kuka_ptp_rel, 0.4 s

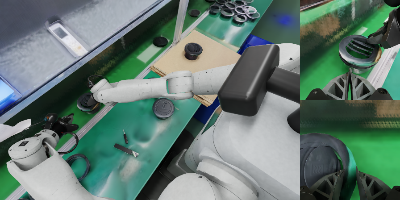R joints -43 -99 37 -50 70 33 -56, 609 67 59, 63 -1 -78, -1 -100 0, 19. L joints 61 -53 -75 -68 -8 23 -61, 569 227 127, 49 -63 -60, -79 -62 0, 1. Camera 109 197 755, 30 -38 -87, -78 -62 0

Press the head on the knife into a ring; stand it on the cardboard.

R: GRIP(0.0)
L: PTP_REL {A1 -4.75, A2 -6.44, A3 3.34, A4 9.18, A5 2.58, A6 -3.69, A7 3.35}
L: GRIP(0.0)
